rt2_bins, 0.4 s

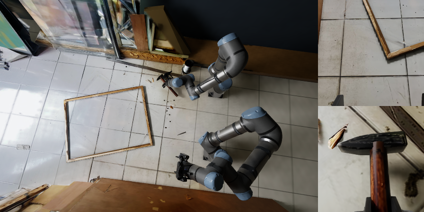R 512 -302 50, 32 -30 -90, -68 -73 0, 25. L 372 372 426, 46 0 -89, 0 -100 0, 87. Camera 505 205 1368, 3 -20 -98, -99 -14 0

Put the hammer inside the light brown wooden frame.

0 128 127 130 128 128 128 255 128 128 128 128 128 128 1
